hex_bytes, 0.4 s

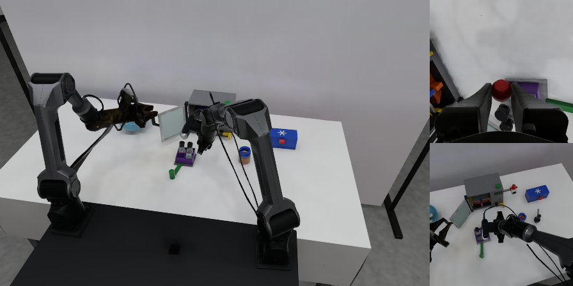R -40 799 920, -13 91 39, -37 32 -87, 21. L -242 690 996, 80 23 56, -54 -16 83, 29. Camera 888, 0 65 76, 100 0 0

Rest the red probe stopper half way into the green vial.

7607F07788BD8AA48DD738007F8801800800800B5A
